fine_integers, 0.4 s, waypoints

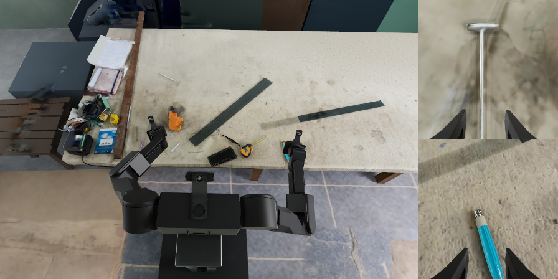R 450 -474 119, 69 -14 -71, -21 -98 -1, 31. L 570 301 32, 58 30 -76, 46 -89 1, 33. Camera -190 -35 1278, 50 1 -87, 2 -100 0
45048,-47406,11864,28210,-3059,11725,3130,56992,30089,3203,-27241,-6679,-10168,3299

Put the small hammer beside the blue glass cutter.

45045,-47383,11836,28218,-3071,11720,3232,57040,30489,735,-27206,-6798,-9976,3275
